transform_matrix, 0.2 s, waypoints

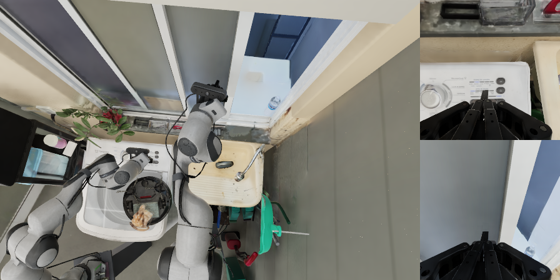R 677 -596 655, 76 -48 -43, -53 -85 2, 0. L 570 -134 119, 41 -16 -90, -34 -94 1, 0. Camera 261 -467 1496, 22 -5 -97, -23 -97 0
right matrix: 0.376 -0.529 0.761 0.677 -0.215 -0.848 -0.483 -0.596 0.901 0.018 -0.433 0.655; gripper: 0.000
left matrix: 0.847 -0.339 0.410 0.570 -0.300 -0.941 -0.160 -0.134 0.440 0.013 -0.898 0.119; gripper: 0.000

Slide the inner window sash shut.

right matrix: 0.360 -0.523 0.773 0.686 -0.217 -0.852 -0.476 -0.589 0.907 0.003 -0.420 0.664
left matrix: 0.845 -0.332 0.419 0.571 -0.295 -0.943 -0.153 -0.135 0.446 0.005 -0.895 0.120
